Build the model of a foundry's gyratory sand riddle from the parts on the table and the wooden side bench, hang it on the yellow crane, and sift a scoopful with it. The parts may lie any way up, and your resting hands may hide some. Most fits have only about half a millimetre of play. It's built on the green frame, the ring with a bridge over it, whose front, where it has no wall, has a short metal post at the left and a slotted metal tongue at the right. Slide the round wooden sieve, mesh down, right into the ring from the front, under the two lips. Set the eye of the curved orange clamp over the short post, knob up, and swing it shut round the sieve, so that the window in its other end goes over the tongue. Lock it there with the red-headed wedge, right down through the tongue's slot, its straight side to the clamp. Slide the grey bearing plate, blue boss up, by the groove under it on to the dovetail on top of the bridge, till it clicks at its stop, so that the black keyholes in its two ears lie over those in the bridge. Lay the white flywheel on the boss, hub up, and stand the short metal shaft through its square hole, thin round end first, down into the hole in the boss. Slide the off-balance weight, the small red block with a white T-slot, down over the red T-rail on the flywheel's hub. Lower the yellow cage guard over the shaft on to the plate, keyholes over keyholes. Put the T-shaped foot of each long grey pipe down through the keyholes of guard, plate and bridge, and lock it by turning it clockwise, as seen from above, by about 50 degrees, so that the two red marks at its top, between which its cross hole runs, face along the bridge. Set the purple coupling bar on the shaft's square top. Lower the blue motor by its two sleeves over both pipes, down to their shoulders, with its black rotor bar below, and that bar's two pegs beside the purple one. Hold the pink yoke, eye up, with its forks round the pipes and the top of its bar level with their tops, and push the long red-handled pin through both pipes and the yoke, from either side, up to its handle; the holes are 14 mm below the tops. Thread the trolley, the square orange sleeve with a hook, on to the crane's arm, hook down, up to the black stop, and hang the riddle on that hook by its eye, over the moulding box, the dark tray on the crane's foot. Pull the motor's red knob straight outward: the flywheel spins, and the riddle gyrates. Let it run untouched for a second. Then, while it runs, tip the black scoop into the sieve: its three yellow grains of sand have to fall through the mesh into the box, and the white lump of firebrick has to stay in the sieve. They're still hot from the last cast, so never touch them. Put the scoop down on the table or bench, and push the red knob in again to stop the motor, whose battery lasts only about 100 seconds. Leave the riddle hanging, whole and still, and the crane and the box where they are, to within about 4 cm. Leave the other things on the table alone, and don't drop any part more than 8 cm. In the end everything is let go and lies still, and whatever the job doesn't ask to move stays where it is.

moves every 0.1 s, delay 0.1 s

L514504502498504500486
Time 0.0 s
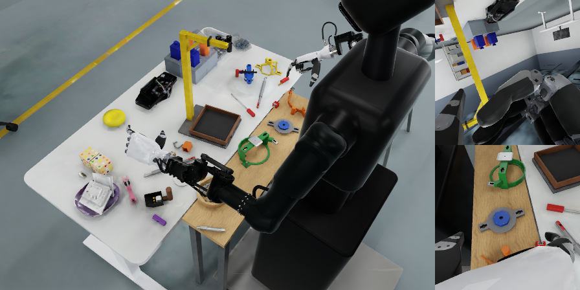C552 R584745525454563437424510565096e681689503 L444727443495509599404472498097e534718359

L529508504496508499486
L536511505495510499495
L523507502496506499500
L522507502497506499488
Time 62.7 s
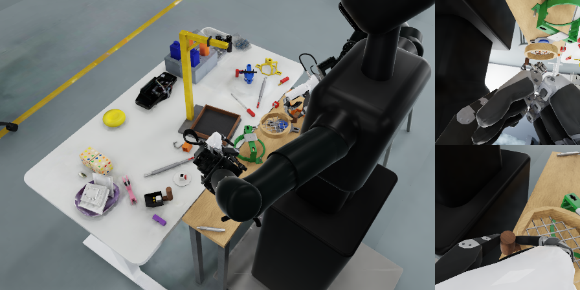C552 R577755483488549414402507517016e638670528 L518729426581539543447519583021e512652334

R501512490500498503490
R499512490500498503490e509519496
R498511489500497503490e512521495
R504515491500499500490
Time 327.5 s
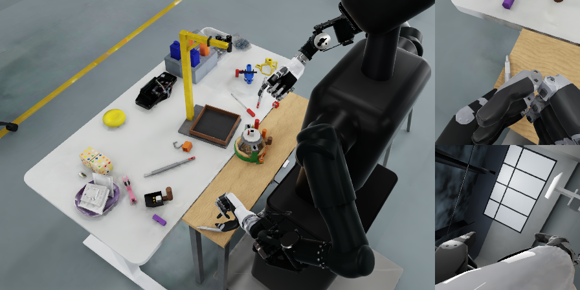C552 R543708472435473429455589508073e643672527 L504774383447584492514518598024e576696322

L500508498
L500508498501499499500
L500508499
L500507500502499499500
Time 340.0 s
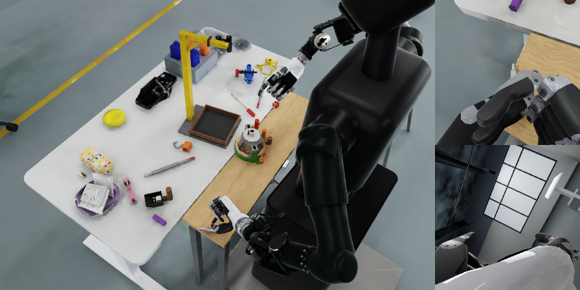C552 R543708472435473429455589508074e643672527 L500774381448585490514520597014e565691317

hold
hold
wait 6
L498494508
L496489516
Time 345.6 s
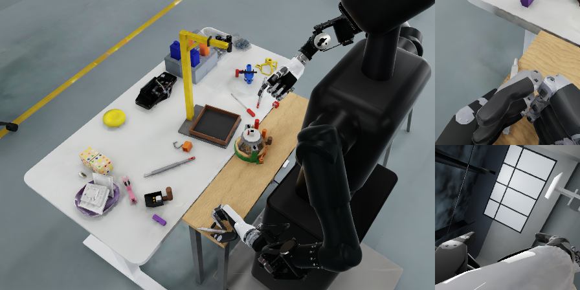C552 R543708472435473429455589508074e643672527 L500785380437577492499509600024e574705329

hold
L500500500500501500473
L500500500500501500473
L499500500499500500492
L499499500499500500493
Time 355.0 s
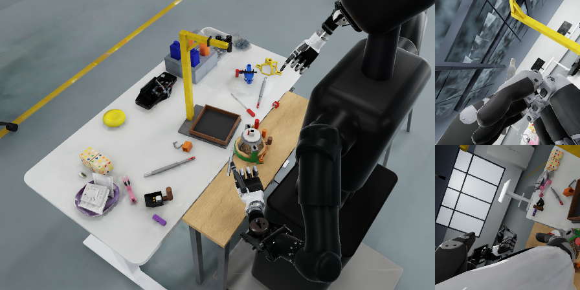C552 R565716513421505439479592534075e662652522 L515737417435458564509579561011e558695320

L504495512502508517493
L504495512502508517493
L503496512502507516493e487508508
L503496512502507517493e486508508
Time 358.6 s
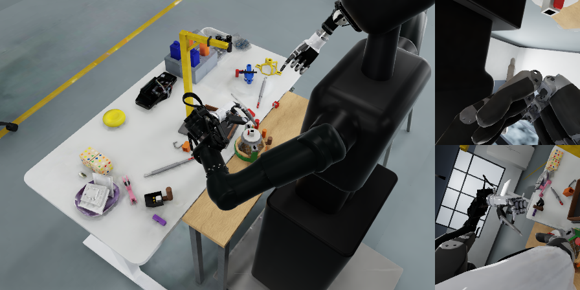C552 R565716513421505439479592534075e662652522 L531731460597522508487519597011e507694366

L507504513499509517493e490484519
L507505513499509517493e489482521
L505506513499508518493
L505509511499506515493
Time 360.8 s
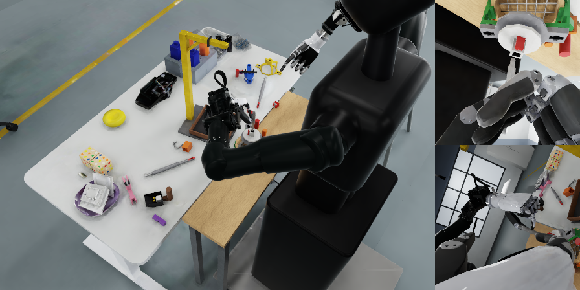C552 R565716513421505439479592534075e662652522 L535745469579560488500519598011e503687382

L499501502502508500493
L499500502502508500493
L499500501502508500493
L499500501502508500493
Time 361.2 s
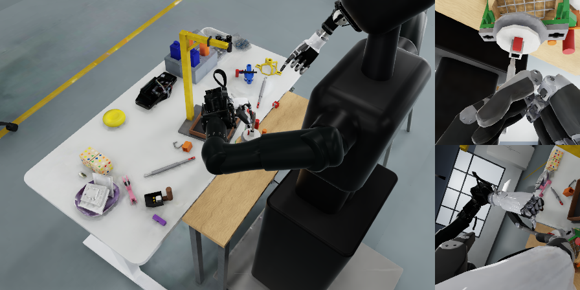C552 R565716513421505439479592534075e662652522 L535745469577560480512517598011e503685385

L499500501501504500493
hold
hold
hold
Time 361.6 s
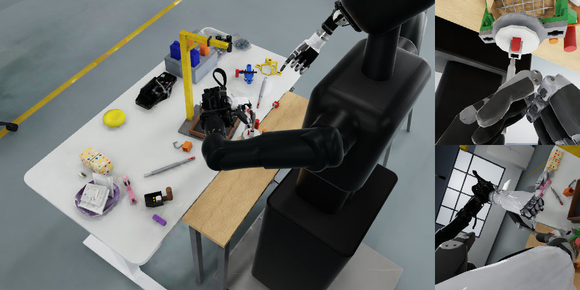C552 R565716513421505439479592534075e662652522 L535745469576560477517515597011e503684387

L500500502
L500501502
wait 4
L500503500
L500506500
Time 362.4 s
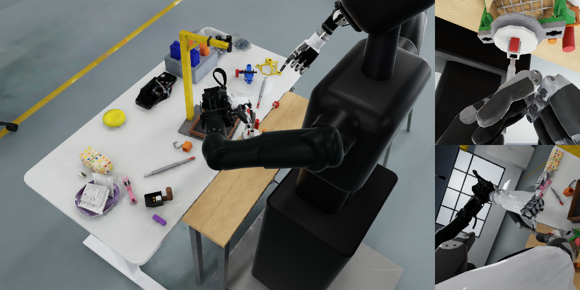C552 R565716513421505439479592534075e662652522 L535745469576561477517515597011e503685387

L500505499
L501505499
L501506500
L501505499
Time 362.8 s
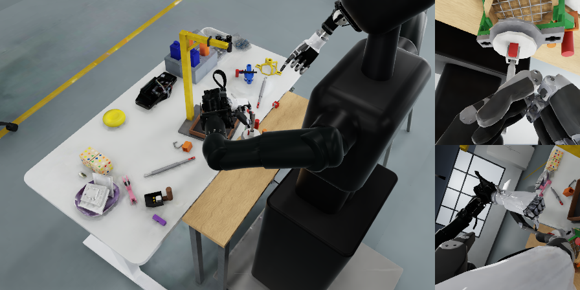C552 R565716513421505439479592534075e662652522 L535748470576561477517515597011e503685387

L501505499
L501506499
L501505499
L501505499
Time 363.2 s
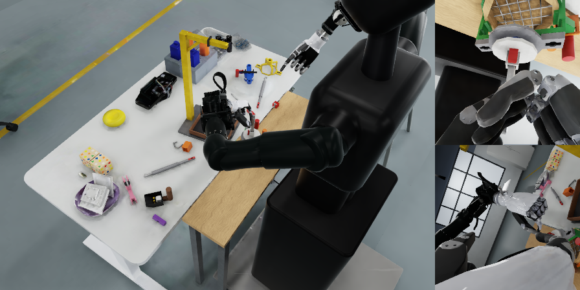C552 R565716513421505439479592534075e662652522 L535750469576561477517515597011e504686388

L501507499
L500506499
L501505499
L501506500
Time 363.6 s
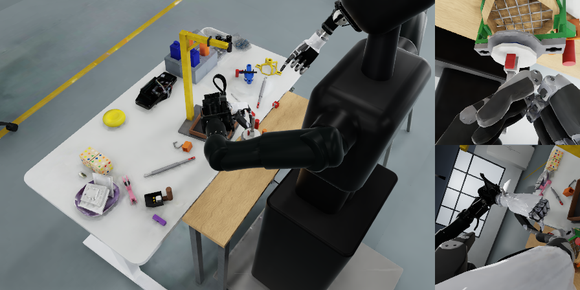C552 R565716513421505439479592534075e662652522 L535752469576561477517515597011e504687388

L501506499
L501506499
L501507499
L501506499
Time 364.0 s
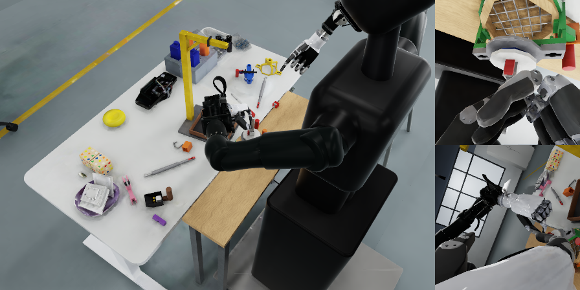C552 R565716513421505439479592534075e662652522 L535754469576561477517515597011e505688388

L501503499
hold
hold
L500500500
hold
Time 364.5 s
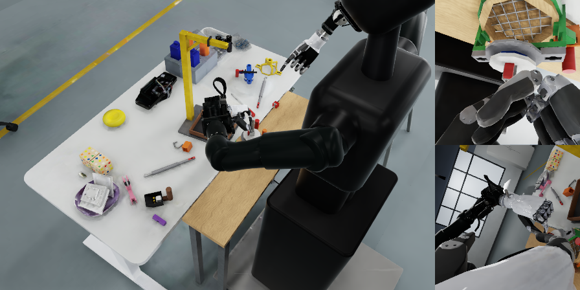C552 R565716513421505439479592534075e662652522 L535755469576561477517515597011e505688389

L500499500
L500498499
hold
hold
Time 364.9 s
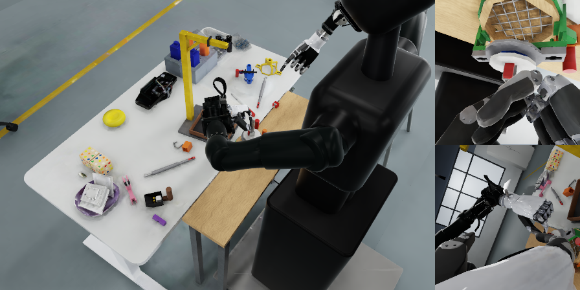C552 R565716513421505439479592534075e662652522 L535755469576561477517515597011e505688389

hold
hold
L499499500500500500517
L499500500500500500517
L499500500500500500513
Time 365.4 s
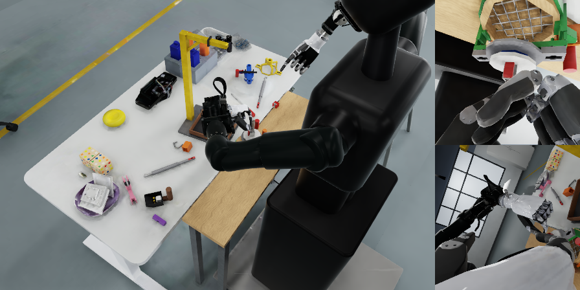C552 R565716513421505439479592534075e662652522 L535755469576561477517515597014e505688388

hold
hold
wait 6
L501500500500495500500
L502499500500490500500
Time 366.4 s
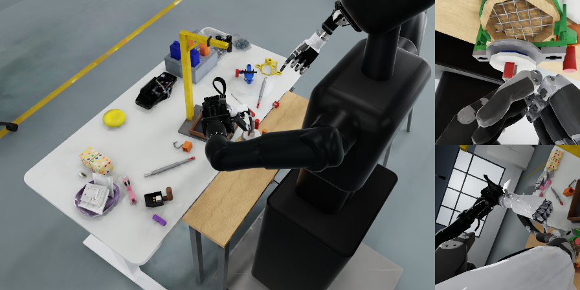C552 R565716513421505439479592534075e662652522 L534754469576561478516515598019e505689388

L504499498500488500500
L504500498500488500500
L503500498500489499500
L503500499501489499500
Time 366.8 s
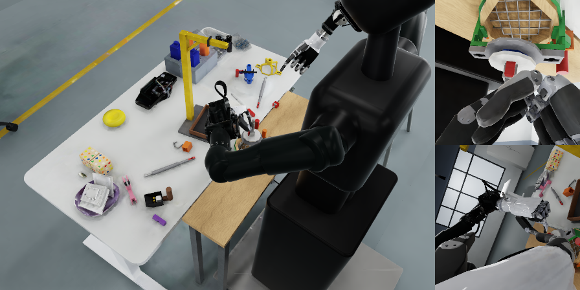C552 R565716513421505439479592534075e662652522 L535754469579561491499516599019e505692381

L502500499501488500500
L502500499500488499500
L502500499500488499500
L502500499500488500500
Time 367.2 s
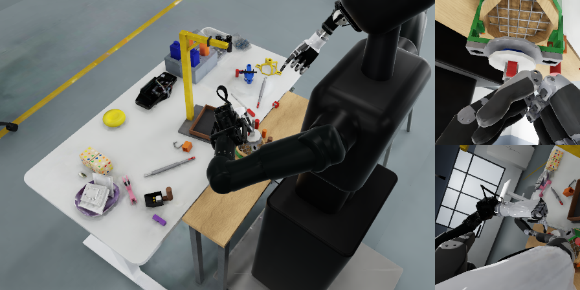C552 R565716513421505439479592534075e662652522 L535754469579561505482515597019e507695376

L503500499500488500500
L502499499500489499500
L502500499500489499500
L501500500500488499500
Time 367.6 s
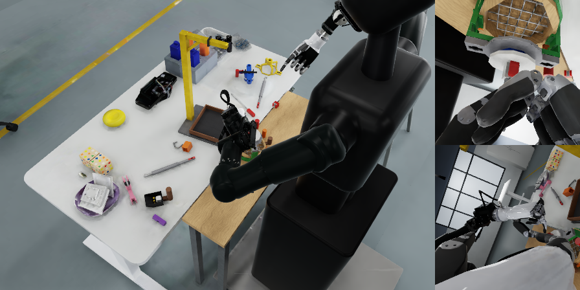C552 R565716513421505439479592534075e662652522 L535754469577561519466515593019e509698372

L503500499500488499500
L504499500501488499500
L505499500501489499500
L504500500500489499500
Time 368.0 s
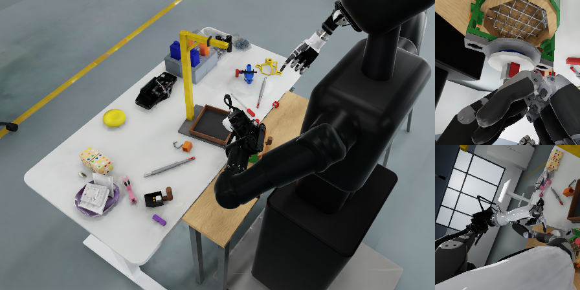C552 R565716513421505439479592534075e662652522 L535754469572561532450515585019e512702369

L503500500500493499478
L503499500500498500478
L502499501500500500493
L502499501500500500493
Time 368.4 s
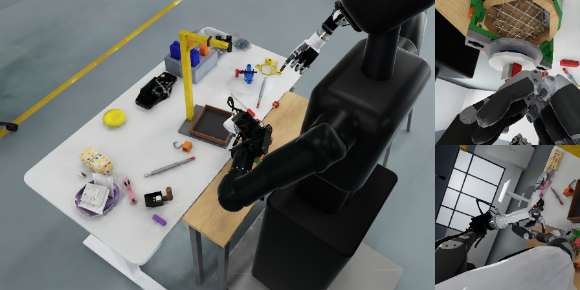C552 R565716513421505439479592534075e662652522 L536755469570561538443515581011e514704369

L502499501500500500493
hold
hold
hold
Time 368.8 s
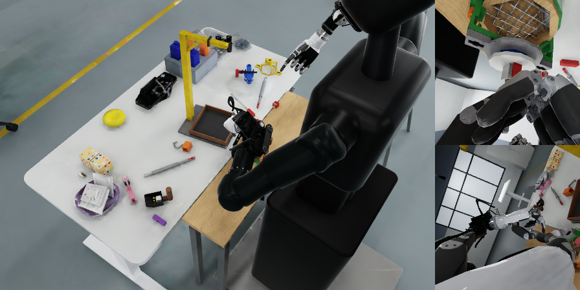C552 R565716513421505439479592534075e662652522 L536754469570561538443515581011e514704369

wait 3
L500500500500507500493
L500500500500513500493
L496501499500514500493
L495502499500514500493
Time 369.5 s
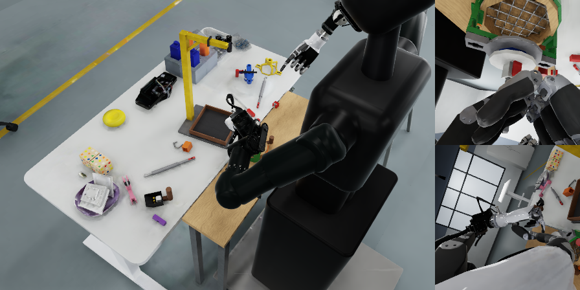C552 R565716513421505439479592534075e662652522 L537754469574560529454515588011e512702370

L495502499499514501493
L495501499499514501493
L495501499500514501493
L495501499500514501493
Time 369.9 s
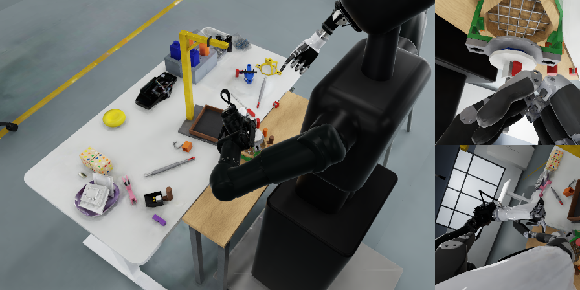C552 R565716513421505439479592534075e662652522 L537754469579560512474515595011e508697373

L495502499499514501493
L496502500499515501493
L496501500499515500493
L496501500499514500493
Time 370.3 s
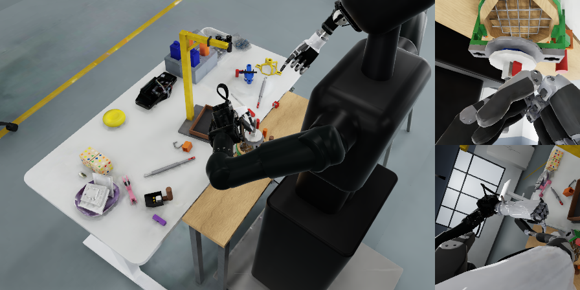C552 R565716513421505439479592534075e662652522 L537754469580560494496515599011e506693379

L496501501500514501493
L497501501500514501493
L497501501499514501493
L496501501499514501493
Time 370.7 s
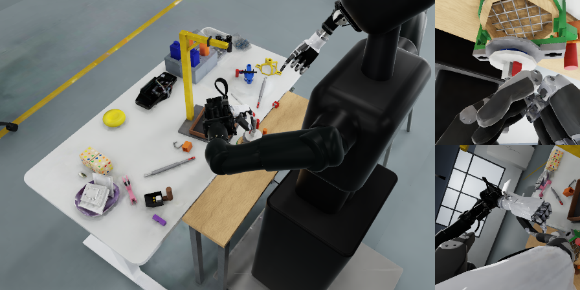C552 R565716513421505439479592534075e662652522 L536754469576560477518515597011e505689387

L496500501500508500493
L496500501
L498501500
L498501500
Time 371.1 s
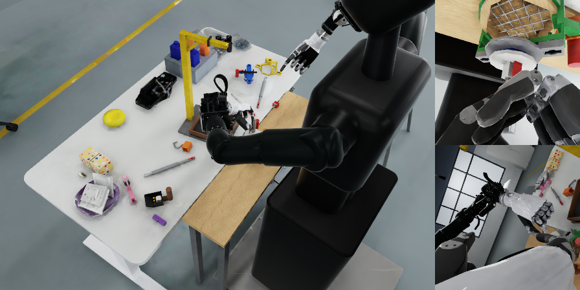C552 R565716513421505439479592534075e662652522 L536754469574560469527515595011e506687393

L498501500
L498501500
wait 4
L500500500500500500517
L500500500500500500517
L500500500500500500512
hold
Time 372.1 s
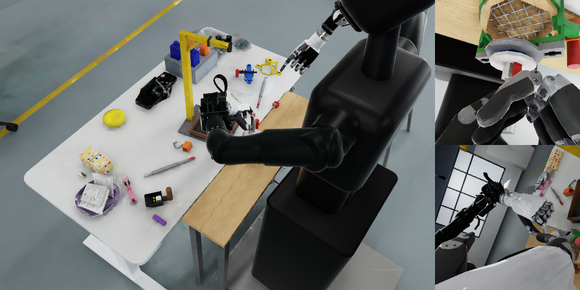C552 R565716513421505439479592534075e662652522 L535754469574561470527515595018e506687393

hold
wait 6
R500503503507496499496
R500506506513491498500
R499508506514491499493
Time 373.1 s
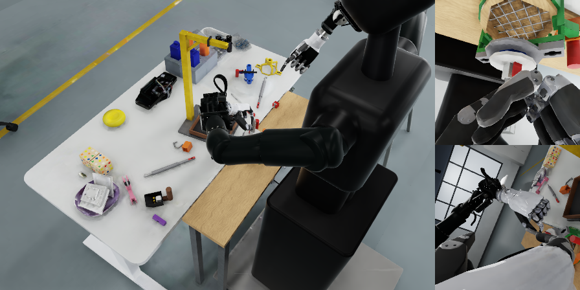C552 R566718514423510437479590539075e661652522 L535754469574560470527515595019e506687393

R498510504513492500494
R499510502509494499500
R500510502508493499495
R500512504510493499495
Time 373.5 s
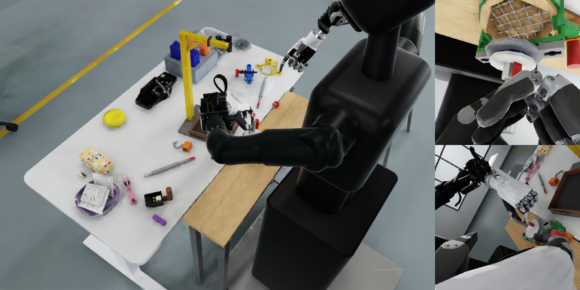C552 R566722516431522431475582552069e659653523 L535754469574560470527515595019e506687393

R500512503509494499500
R500512503509493499494
R500513503510493499494e491497503
R500512503510494499500e491496502
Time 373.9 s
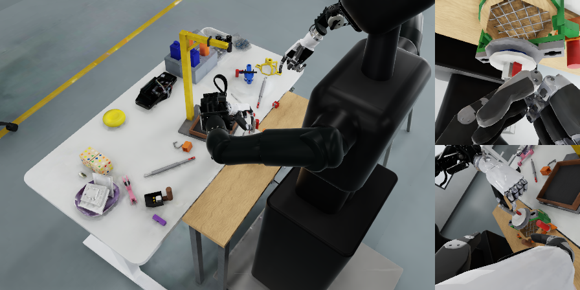C552 R567727518438534429471574560061e657654524 L535754469574560470527515595019e506687393

R496508503511493501495
R498511503510493500495
R500514502509493499500
R500509500505496499500
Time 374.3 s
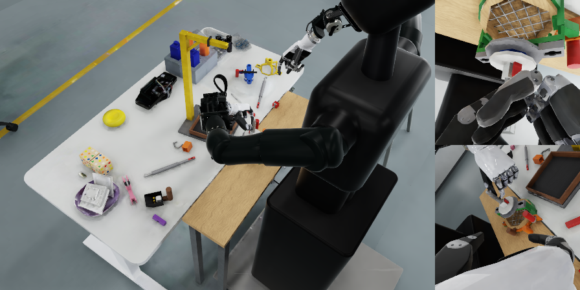C552 R566732520445545430465564568055e654653525 L535754469574560470527515595019e506687393

R501509501505496499494
R501513503508494499494
R501515502509494499500
R501511501506496499500
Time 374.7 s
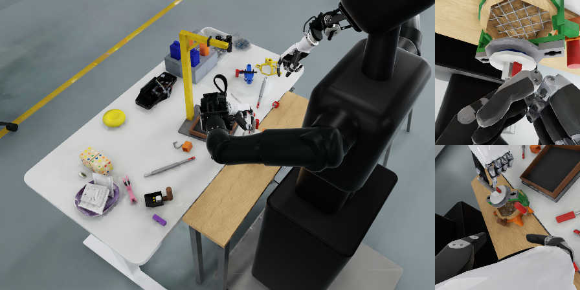C552 R566736521451553431461557572049e652654526 L535754469574560470527515595019e506687393

R501510500506496499495
R501513502508495499494
R501515501508494499500
R501511500505495499500
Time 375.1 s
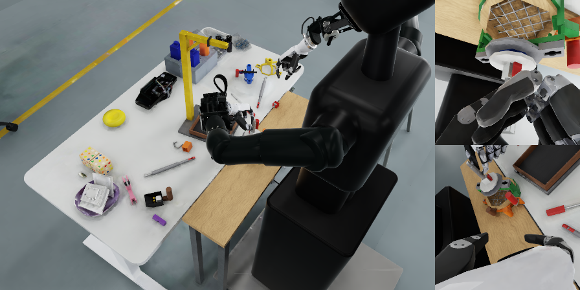C552 R567740522456562435456549576044e650655526 L535754469574560470527515595019e506687393

R501511500506496499495
R501514502508495499495
R502516501508494498500
R501512501506495499500
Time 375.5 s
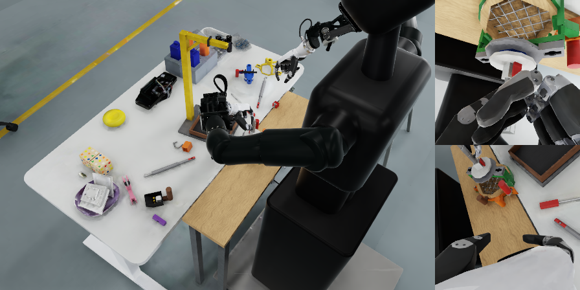C552 R567745524461569439451541577039e647657527 L535754469574560470527515595019e506687393

R501512501506496499500
R501514502508495499500
R502516501508494498500
R501513500506495499500
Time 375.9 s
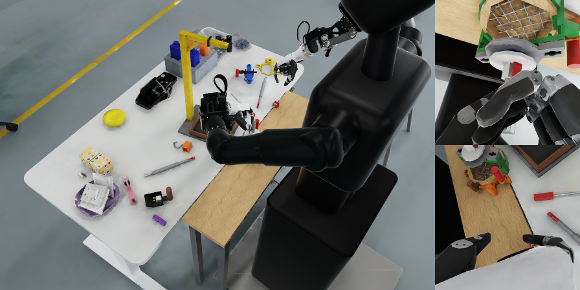C552 R567750525466576444446533577039e645658528 L535754469574560470527515595019e506687393

R501513501506496499500
R501515502508495499500
R502516502508495499500
R501513501506496499500
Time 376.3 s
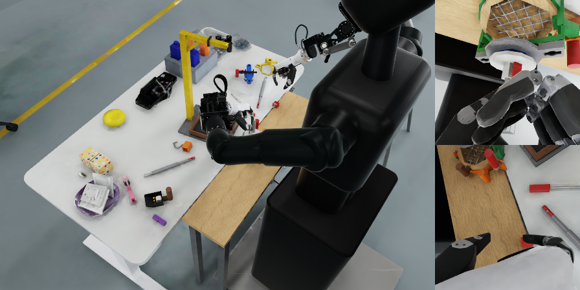C552 R567755526471582451441525577039e642661528 L535754469574560470527515595019e506687393

R502514501506495498500e487503501
R501515502508495499500e486504501
R496512502508494500500
R499513501507495499500
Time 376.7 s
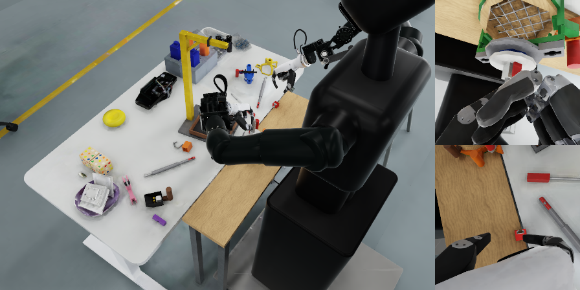C552 R568760528475587458436517575039e637663528 L535754469574560470527515595019e506687393

R502514501507495499500
R501514500506495499500
R501514500505496499500
R501513500505497499500
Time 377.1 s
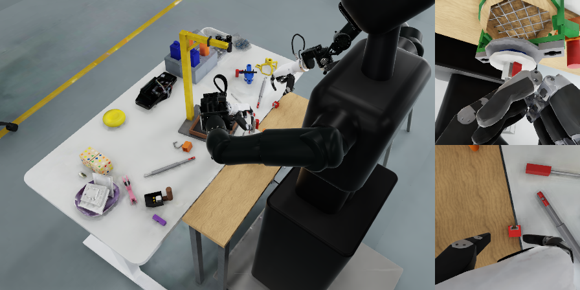C552 R568765529478592466431510571039e634666528 L535754469574560470527515595019e506687393

R502512500505497499500
R501508499503497499500
R501508500502498499500
R501508501503498499500
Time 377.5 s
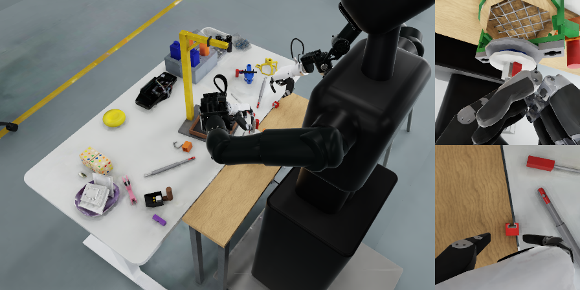C552 R568769529480594471428506569039e631668528 L535754469574560470527515595019e506687393

R502509500503498499500
R501508499
R502507499502499500500e503509499
R502506499e504509499
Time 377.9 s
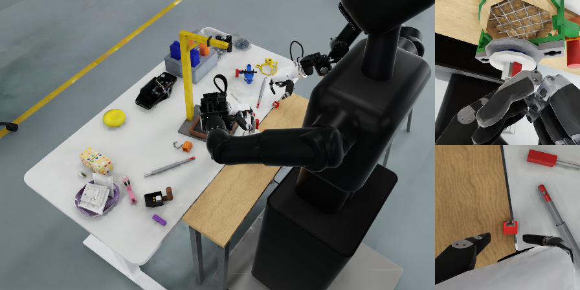C552 R568771530481595474426504568039e630670528 L535754469574560470527515595019e506687393

R504508500501499499500
R502507501
R501506499502499499500
R502506499
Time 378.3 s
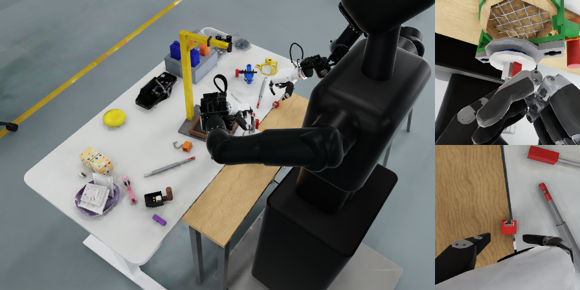C552 R568773530482595476426502567039e630673527 L535754469574560470527515595019e506687393

R501506499501498500500
R501506500502498500500e505508499
R501506499e505509499
R505508500501500499500
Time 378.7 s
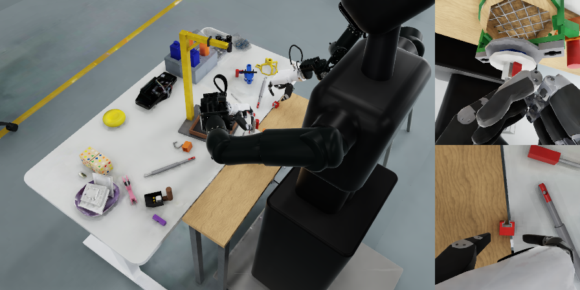C552 R568775530482596479424500565039e630675527 L535754469574560470527515595019e506687393

R503507500502499499500
R501504499
R501503499
R501502500
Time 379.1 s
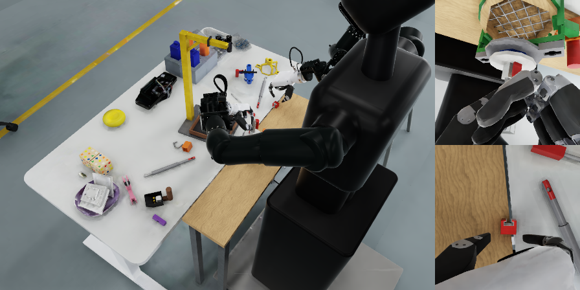C552 R568776531483597480424500564039e630676527 L535754469574560470527515595019e506687393

R501502499
R501501498
R501501499
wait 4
R499505500
R497509499
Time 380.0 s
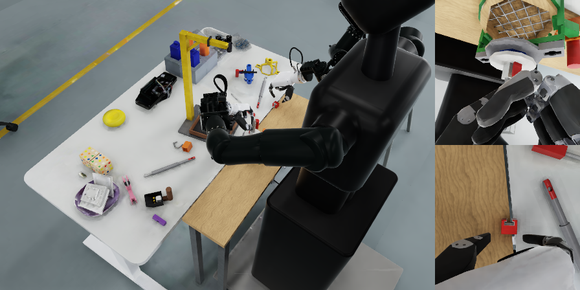C552 R568777531483597480423500564039e630677526 L535754469574560470527515595019e506687393

R497511498
R496511497
R497511497
R497511496e504514496
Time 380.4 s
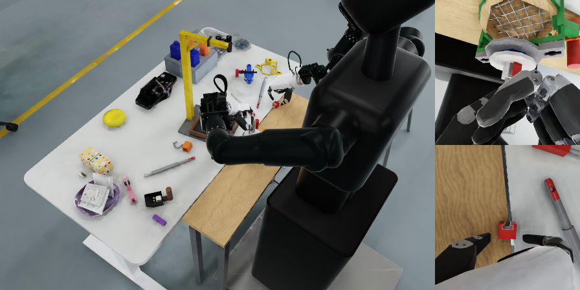C552 R568781530483597481423500564039e629680525 L535754469574560470527515595019e506687393

R498507497e507511497
R505506499499501499462
R502501500500500500462
R500499501500500500483
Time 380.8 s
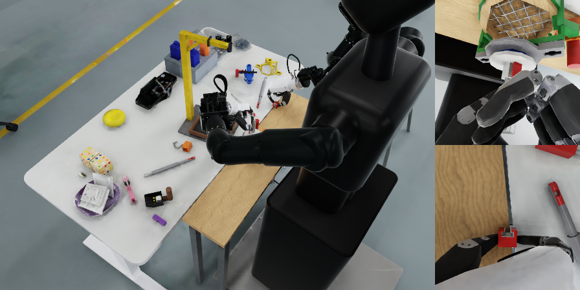C552 R567784529483597480423500564020e630684524 L535754469574560470527515595019e506687393

R500499501500500500483
R500499501500500500483
R499490501
R499480500
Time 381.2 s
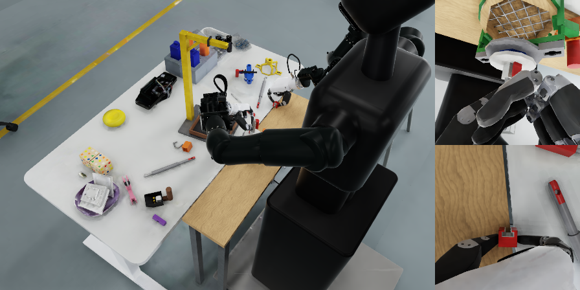C552 R567783529484597480423500564021e630683525 L535754469574560470527515595019e506687393

R498474502
R498472503
R498482503
R498493503
